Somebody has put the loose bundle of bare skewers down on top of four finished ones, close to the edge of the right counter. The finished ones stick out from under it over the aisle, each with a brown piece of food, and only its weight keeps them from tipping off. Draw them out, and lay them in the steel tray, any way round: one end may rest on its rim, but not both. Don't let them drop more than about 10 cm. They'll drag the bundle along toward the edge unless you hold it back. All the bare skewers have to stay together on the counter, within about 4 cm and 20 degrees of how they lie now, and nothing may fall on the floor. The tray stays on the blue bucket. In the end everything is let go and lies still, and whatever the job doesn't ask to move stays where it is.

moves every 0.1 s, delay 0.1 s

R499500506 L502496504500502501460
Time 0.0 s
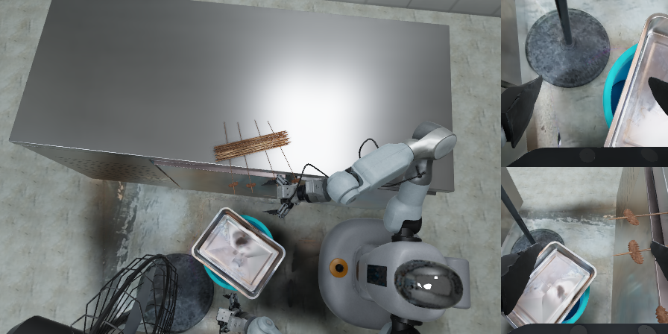C576 R505799297417556497497501600092e647764344 L464876196444582515525500597093e571783129

R497500511500499499500 L504493508500503501460
R493500525500497498500 L510485518500507503460
R490501536500497498500e502508507 L514478525500510504464
R487502548499497497500e510490490 L521469536500514505476e515478504
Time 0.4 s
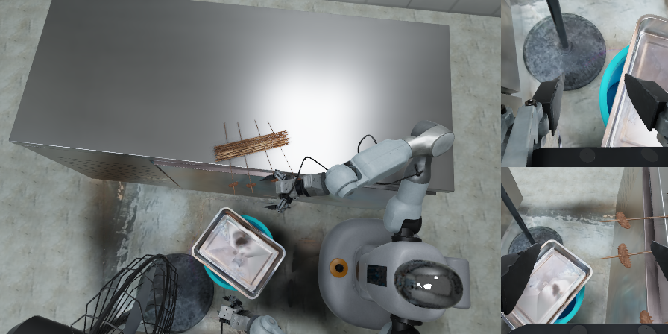C576 R503799305419558494493500600092e647765344 L467871201443580519534502594044e574780129

R487500554500496497500 L525463542500517506486e517474506
R487496562500497498500 L527459546499519508495
R487498562500497497500e492483482 L528460546499519508500
R487498560500497497500e484488488 L530459549499519508500
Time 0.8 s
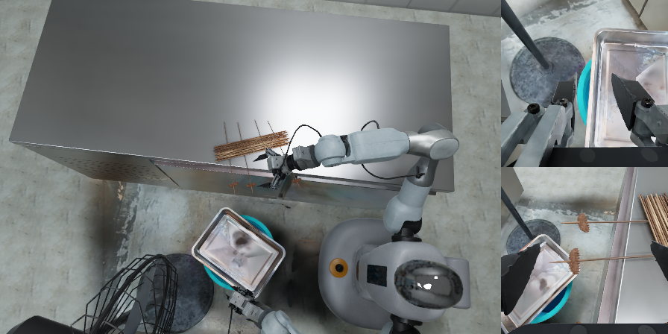C576 R498799325422561487484501599092e646761340 L477855219441574533556507583030e580772130

R486501559501498497500 L530458549499519508500e517475512
R487507552500498498500 L530458549499519508500e517473516
R488511542500498498500e477498497 L527458546498519508500
R492519531e482494492 L527459546499519508500
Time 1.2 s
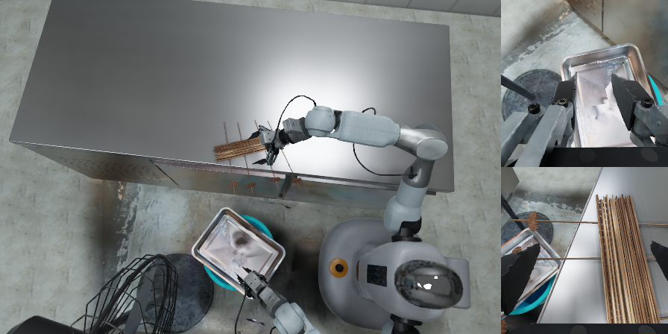C576 R493801343425564483478501598092e640760339 L489838239445568548575515565030e585764134

R495524524 L527456548500519508500
R497527515 L527455548500519508500e514478521
R498526511e491496494 L526455547499519508500e515475526
R499519507e491491488 L522458545499517509500
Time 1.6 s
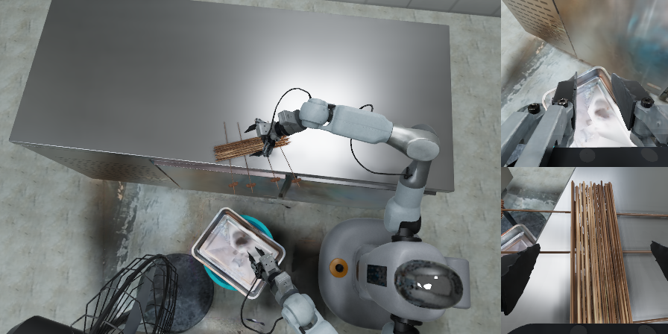C576 R491809350424563483479500598092e636759338 L501821258454563562588524541030e589758140

R500515506 L520460545500516508500
R500508502 L517468547500514506500
R500505500 L510473547500511505500e498488534
R500503500e493491487 L503485545500507503500e494491538
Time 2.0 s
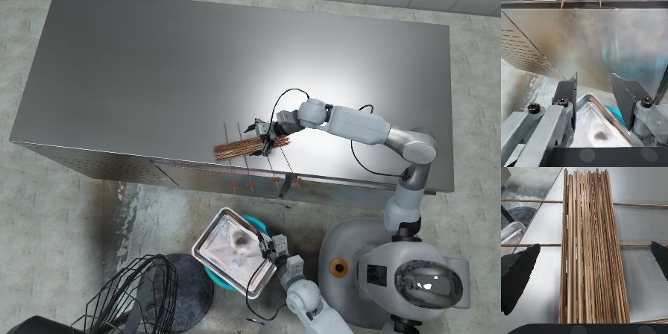C576 R491812352425564484479500598092e634757335 L508809277462560570592532523030e589753150

R500503501e492489484 L497492542500504502500
R501504502 L494498536
R501504502 L494500531
L495499520
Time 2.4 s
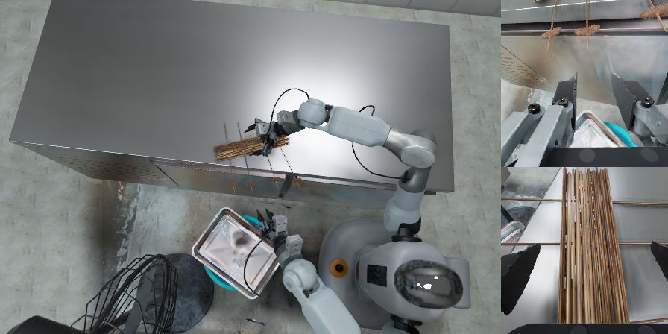C576 R491812352425564484479500598092e632754332 L506808292463560571592534519030e585752162

Re493492487 L496499513
Re494492487 L497499506
R501501502 L499500503e495503499
Le496503497
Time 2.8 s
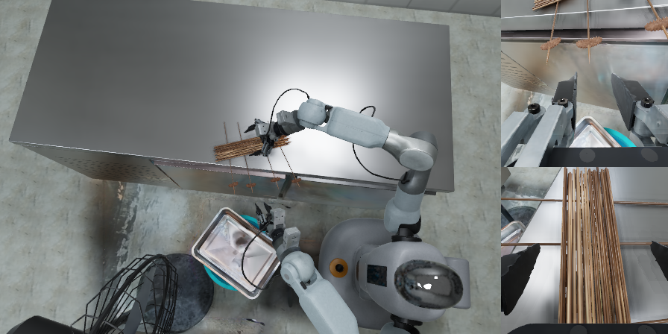C576 R491812352425565484479500598092e631753330 L505808295463560571592534519030e584752166

hold
hold
hold
hold
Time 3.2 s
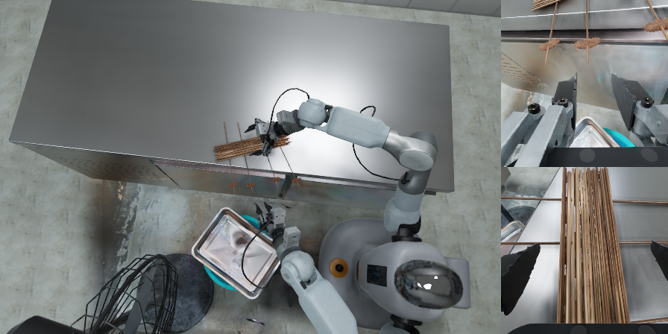C576 R491812352425565484479500598092e631753330 L505808295463559572592534519030e583753166

hold
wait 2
R499503500
R499505501
R499507501
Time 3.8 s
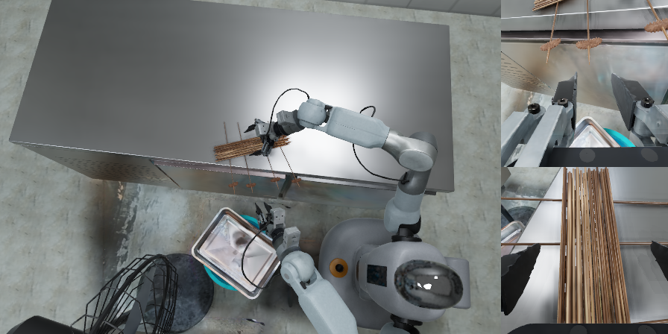C576 R491813352425564484479500598092e631753329 L505808295463559572592534519030e583753166

R500507502499499500500
R500508501e495499496
R500508502e495497495
R501507502
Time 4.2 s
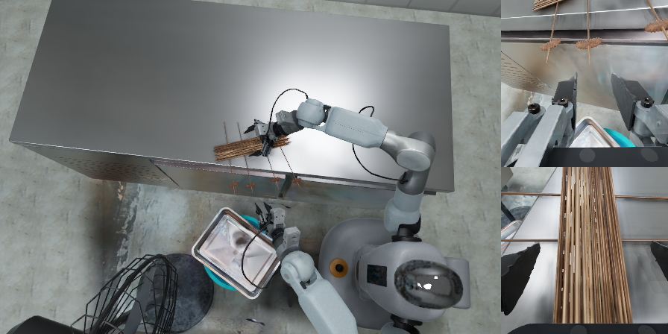C576 R491816352425564483478501598092e630753329 L505808295463559572592534519030e583753166

R501507501
R500507500
R500508500
R500508501
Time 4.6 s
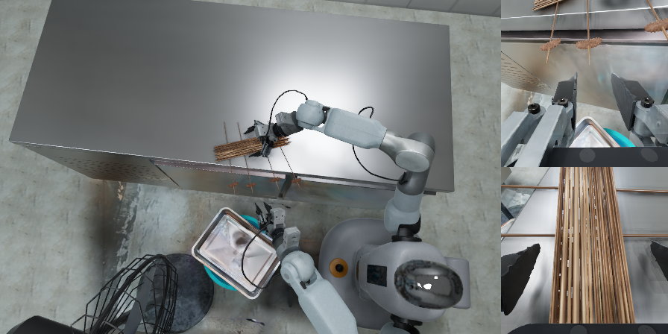C576 R491818352425564483478500598092e629753329 L505808295463559572592534519030e583753166

R500508501
R501508501
R500500500
R500500500500500500500
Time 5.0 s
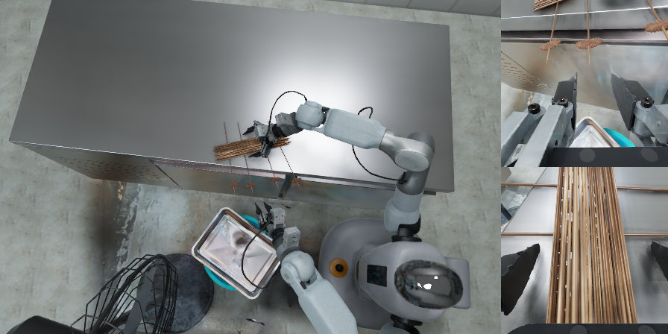C576 R490819352425564483478501598093e629753329 L505808295463559572592534519030e583753166

hold
hold
hold
hold
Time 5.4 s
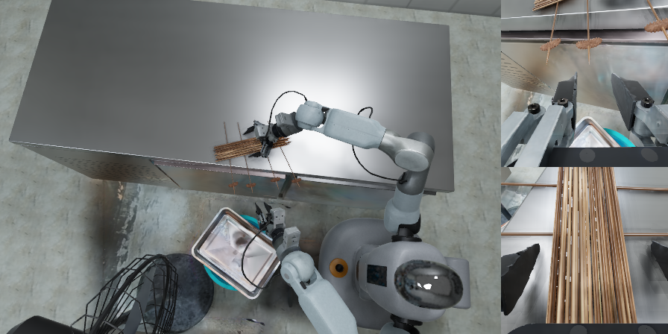C576 R490819352425564483478500598093e629754329 L505808295463559572592534519030e583753166

R500499502 L497504505500499500484
R500498505 L495507511500499500484
R499498511 L492516522500500500488
R497498515 L487520529500500500495
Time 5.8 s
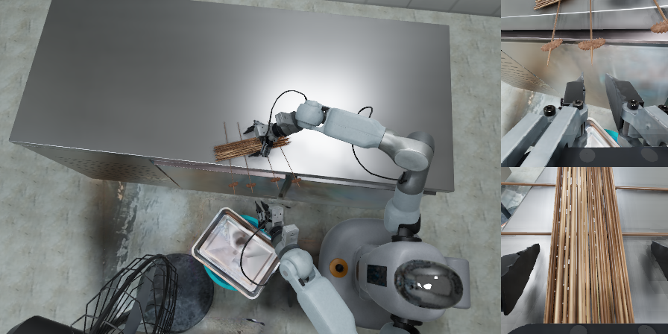C576 R490818353425564482477500597093e628754330 L503810299462559571592534520016e580755169

R498500511 L487522526
R499500505 L488518522e478518515
R500501502 L491512513e481516506
R500502502 L496509509
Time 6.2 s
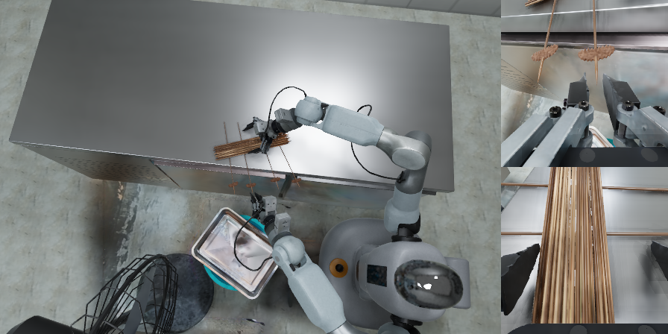C576 R490818356425564483478500597093e627755331 L498818307462559571592534521014e574759176

R500502502 L499503505500499500486
L501502503500499500486
L503501502500500500492e495505497
L503502501e495505497
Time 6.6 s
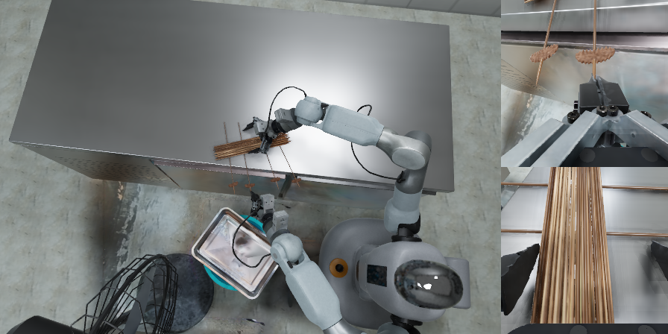C576 R490819356425563483478500597093e627755331 L497818308461559571591535522001e572761177

L502502501
L502501501
L502501501
hold
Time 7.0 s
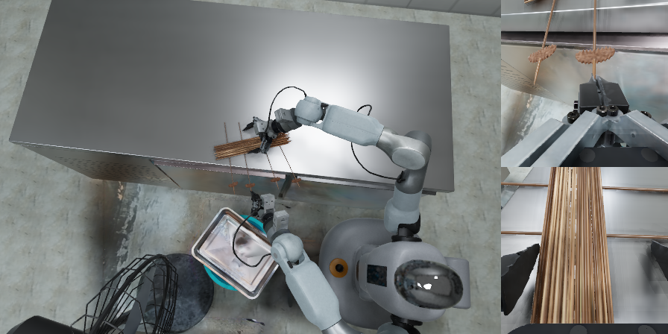C576 R490819356425563483478500598093e627755331 L497819308461559571591534522001e571762176

hold
hold
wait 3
L501501495
L501500491499500500500
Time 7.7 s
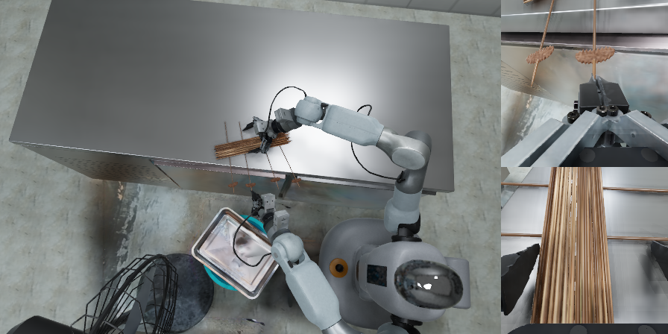C576 R490819356425563483478500598093e627755331 L498819308462559571592534521001e571761175

L504499477498500500500
L506498465498500500500
L509499451
L513501444
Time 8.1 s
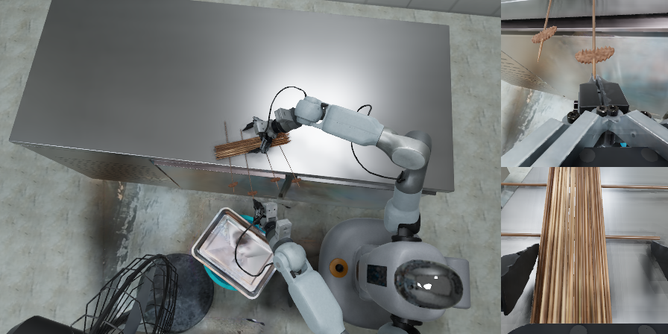C576 R490819356425563483478500598093e627755331 L500818295462561570592534521001e575760164

L515501440
L516501440
L516502440
L515503441500499499500e533501454
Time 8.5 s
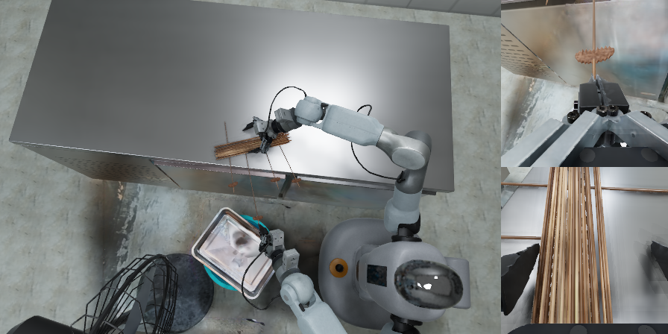C576 R490819356425563483478500598093e627755331 L506818271462561570592535521001e584759144

L517511455500493498500e531498468
L517519467501488497500
L522532485501483495500
L520538496501479494500e511486513
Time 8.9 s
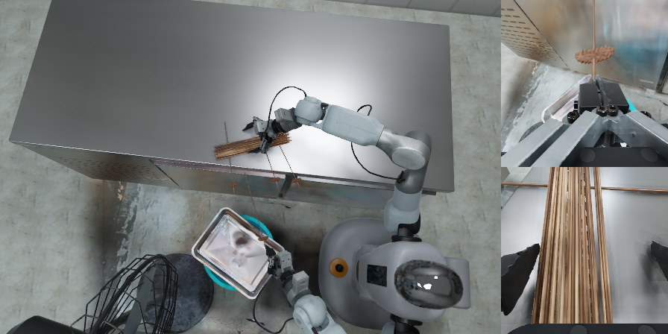C576 R490819356425563483478500598093e627755331 L511825256452561563588530538001e593759135

L520532503500485496500e508483521
L513521501500490498500
L504509499500494499500
L502503501
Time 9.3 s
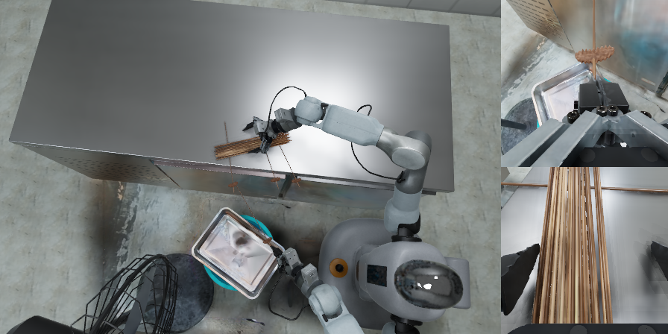C576 R490819356425563483478500598093e627755331 L517835257445563555582526552001e595755139

L499498501
L499498500
L499497500
L499497500
hold
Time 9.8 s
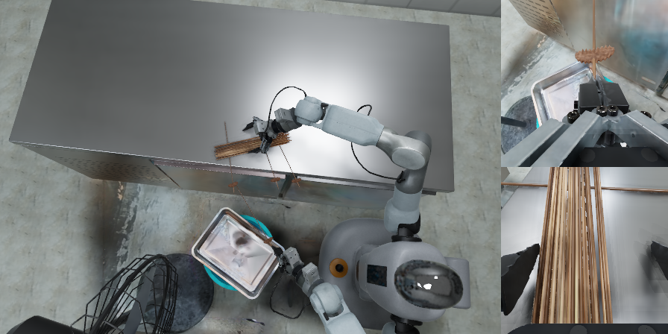C576 R490819356425563483478500598093e627755331 L517834257445563555581526552001e594755139

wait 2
L495507498501499499500e495502500
L482529493504496495500e483507504
L467561482505491490500e468514509
L460592469505487487500e456522513
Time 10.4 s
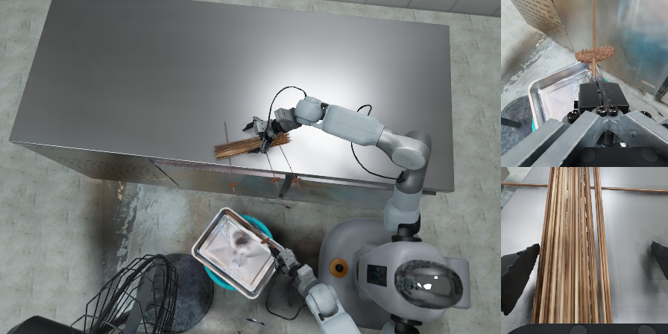C576 R490819356425563483478500598093e627755331 L510844255446563555580518558001e588758141

L462611456505484487500e450530515
L470623444503483487500e450536516
L483622438500484489500e453539516
L495609439498486491500e460538515
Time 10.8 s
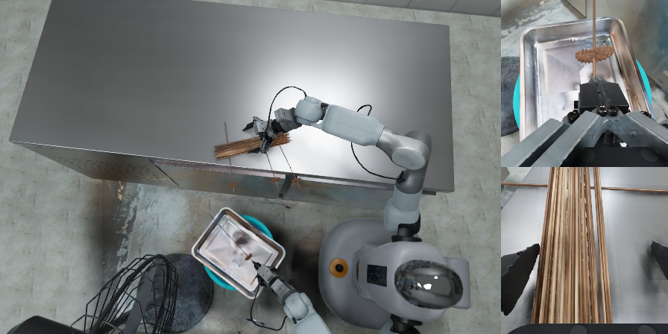C576 R490819356425563483478500598093e627755331 L497890235445569547566502575001e571770146

L503586447497489494500e470533511
L505553465498494496500e482521507
L503522485e493509503
L500504497
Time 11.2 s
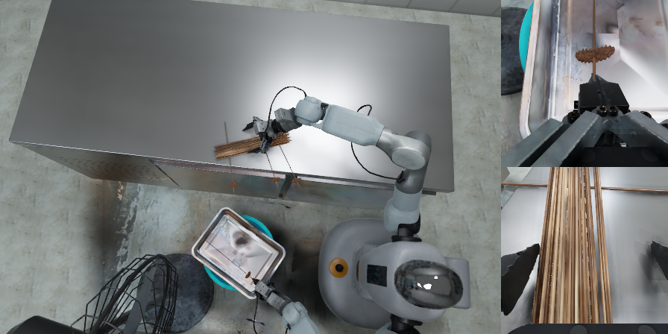C576 R490819356425563483478500598093e627755331 L498913221445573540558499582001e561780150

hold
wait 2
L501508500
L501515500499500499500
L501529499497500497500
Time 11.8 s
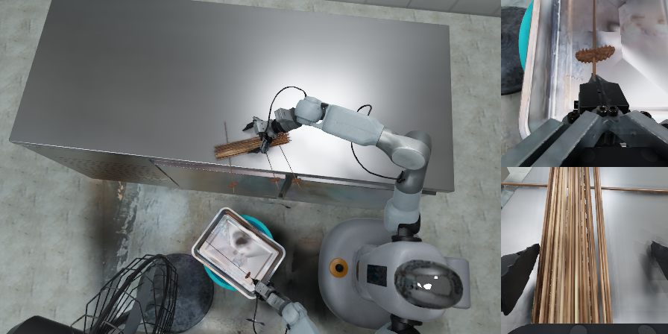C576 R490819356425563483478500598093e627755331 L499916221445574540558499581001e559782151

L499537499497500497500
L500535500498500498500
L499528500
L499518500
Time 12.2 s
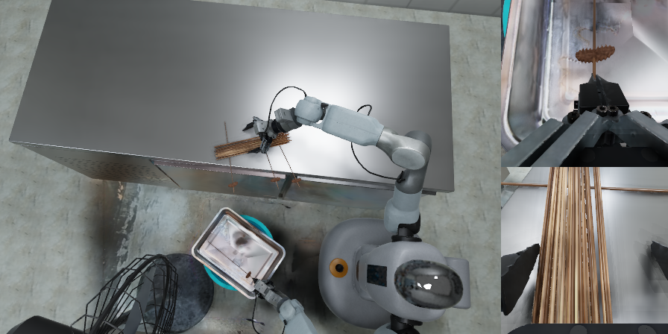C576 R490819356425563483478500598093e627755331 L499928221447576538558500581001e554789155

L500513499
L499506499500500499530
L500503499499500499530
L499501499500499500524
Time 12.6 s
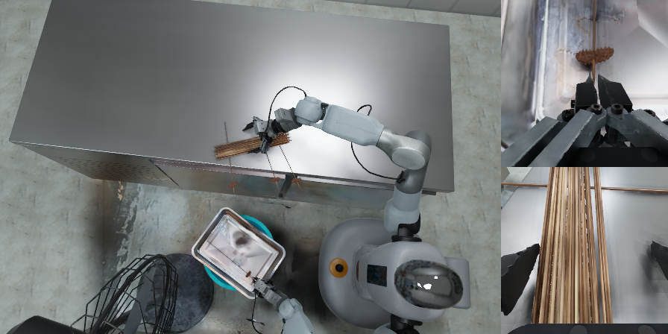C576 R490819356425563483478500598093e627755331 L498932221448577537558500581024e553793155

L500500500500499500509e500503496
hold
hold
hold
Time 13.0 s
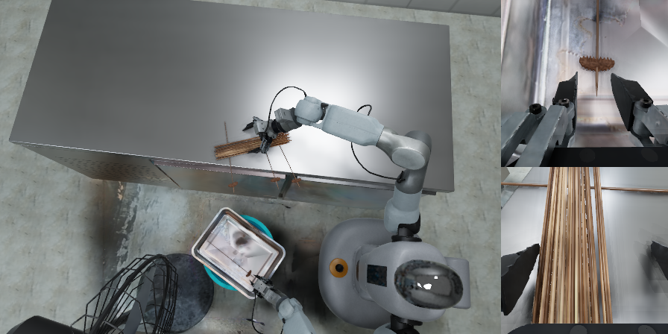C576 R490819356425563483478500598093e627755331 L498932221447577537557500582030e553793155

hold
L497493508500502501500e501498500
L489472530501505502500e504489502
L479439559503509505500e510476505
L475404586505514509500e516465507
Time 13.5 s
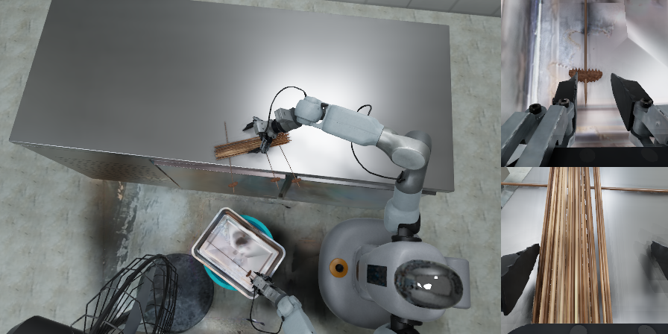C576 R490819356425563483478500598093e627755331 L495922232449575541563500578030e555788156

L483378601505517511500e522458508
L491418564503511508500e515473506
L503407565502512509500e518471506
L522383576499517510500e527462507
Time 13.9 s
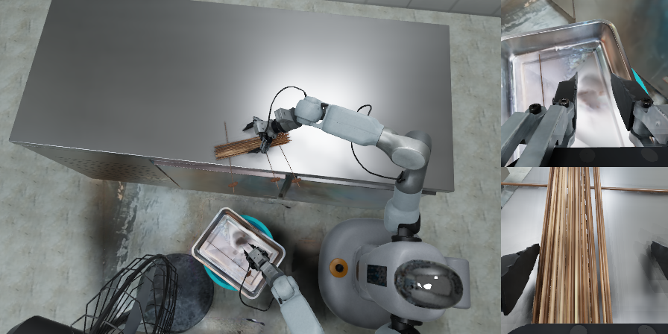C576 R490819356425563483478500598093e627755331 L493887260451570552576506565030e562775158

L515396567503514510500e522470507
L528404554500513510500e523473506
L551396553495515511500e530469507
L540407550500512511500e525475506
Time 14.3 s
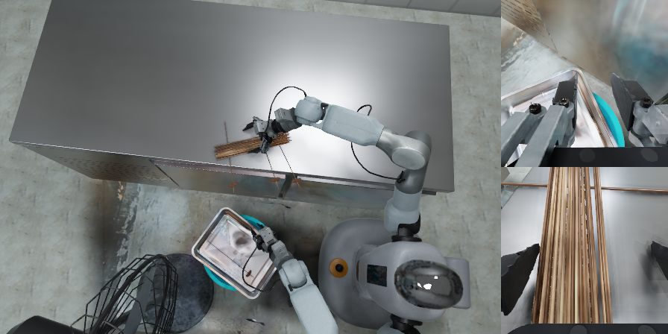C576 R490819356425563483478500598093e627755331 L506841287454563562587519545030e571764160

L542427535499510509500e522480505
L553433528495510509500e525479505
L560419534498512511500e528478505
L538454518498507506500e517487503
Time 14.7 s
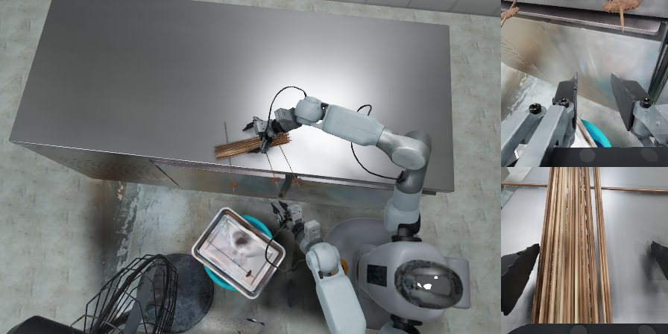C576 R490819356425563483478500598093e627755331 L526812300455560567589532531030e580755162

L514483506499502503500e507495502
L502495502
hold
hold
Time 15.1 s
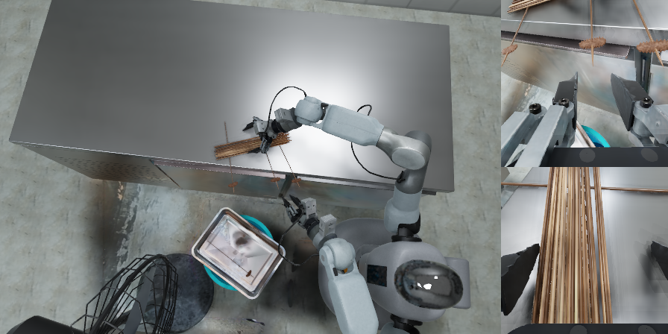C576 R490819356425563483478500598093e627755331 L529808302455559567589534530030e584753163

hold
R506498497500499500500 L498504505500500500485
R512495495500497500500 L495507510500500500485
R525496498500494499500 L489514519500499500488
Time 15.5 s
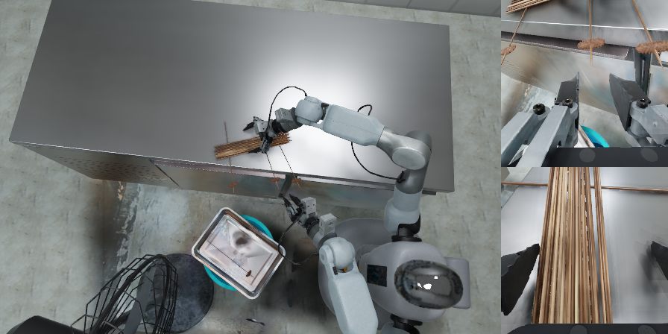C576 R492819356425564482476500597093e629755331 L529810304456559567589534529019e583753166

R533496503500492500500 L483518525500498500495e496499532
R526497506500494500500 L483519523e496500530
R517498505499496500500 L484516517
R507498504 L488510510
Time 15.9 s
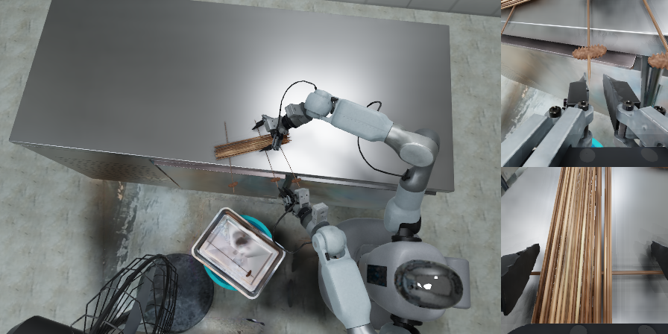C576 R501819357428565475468501595093e634755333 L524817312455559566589534530014e581754175

R502498507 L493508505
R500499504 L495502502501500500486
R499500500 L497501501500500500486
L498500500500500500491
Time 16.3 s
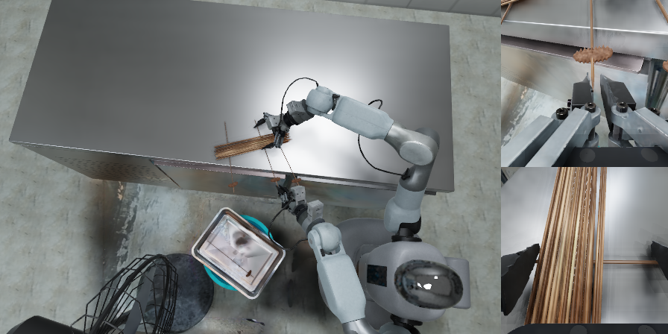C576 R502819359428564475468501595093e635756334 L522819314455559567589534530001e579755177

hold
hold
hold
hold
L500500496
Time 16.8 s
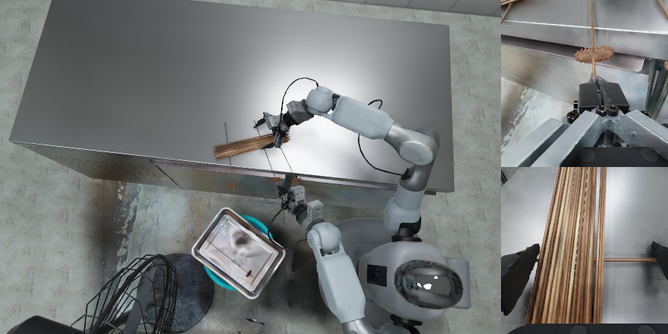C576 R502819360428564475468500595093e635756334 L522819314455559567589534530001e579755177

L501500492499499500500
L506499480
L511499469498500499500
L516501456
